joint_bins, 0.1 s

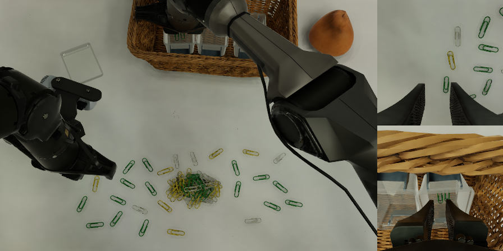R joints 36 155 -141 -14 62 42, 512 7 52, 36 4 -93, 4 100 6, 16. L joints -29 94 -43 3 42 -11, 225 180 83, 2 1 -100, -37 -93 -1, 23. Camera -8 -1 724, 43 0 -91, -2 -100 -1

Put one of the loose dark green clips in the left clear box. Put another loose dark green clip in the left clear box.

129 117 139 128 128 129 55 127 127 131 127 127 128 60
